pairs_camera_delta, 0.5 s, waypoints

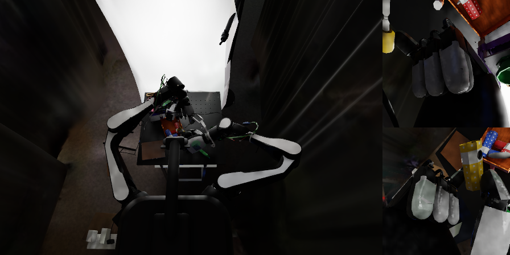R -32 41 1098, -34 0 94, 73 -63 27, 25, tips 37 96 70, 38 46 75, 23 74 6, 39 72 -7, 54 70 -19. L 2 -30 1100, 79 58 20, -19 -9 98, 13, tips 35 -94 73, 35 -53 74, 19 -74 13, 34 -73 -1, 48 -73 -14. Camera 1163, -1 -46 -89

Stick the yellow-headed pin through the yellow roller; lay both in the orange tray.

R: position x=+0 y=+0 z=+0 grip=-25 thumb thumb_x=+0 thumb_y=+0 thumb_z=+0 index index_x=+0 index_y=+0 index_z=+0 | L: position x=-16 y=+9 z=-2 rotation rx=+1.1 ry=+0.6 rz=-2.1 grip=-13 thumb thumb_x=+0 thumb_y=+0 thumb_z=+0
